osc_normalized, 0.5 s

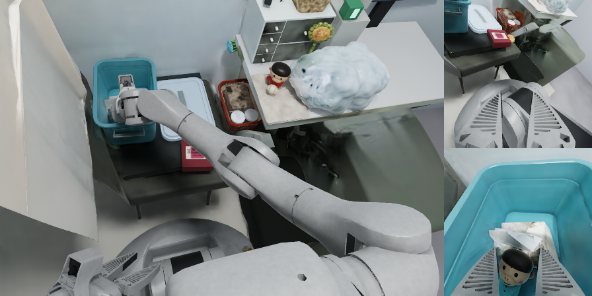R 674 105 51, 54 13 -83, 7 -99 -11, 82. L 147 107 191, 31 -65 -69, -59 -70 40, 61. Camera 37 58 982, 41 -23 -88, -25 -96 14

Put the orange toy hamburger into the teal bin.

[-0.221, -0.052, 0.331, -0.001, -0.003, 0.001, -0.40, 0.000, 0.000, 0.000, 0.000, 0.000, 0.000, -0.01]
